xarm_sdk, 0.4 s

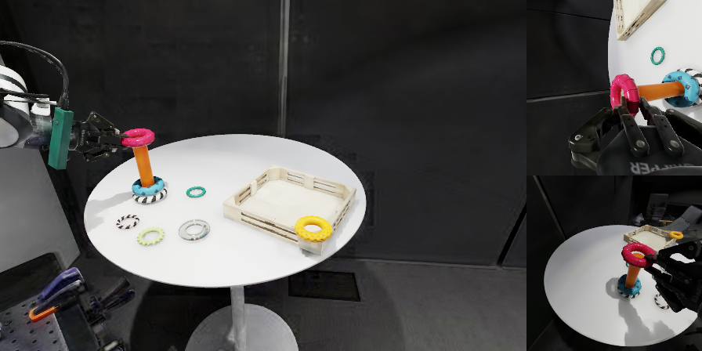R 439 350 202, 93 -6 -38, -37 2 -93, 28. Camera 189 -478 520, 61 63 -48, 72 -69 0
arm.set_servo_cartesian([439.0, 350.1, 202.4, -112.0, 0.0, -93.4])
arm.set_gripper_position(273)

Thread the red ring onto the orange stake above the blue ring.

arm.set_servo_cartesian([440.7, 351.6, 168.8, -112.0, 0.0, -93.5])
arm.set_gripper_position(5)
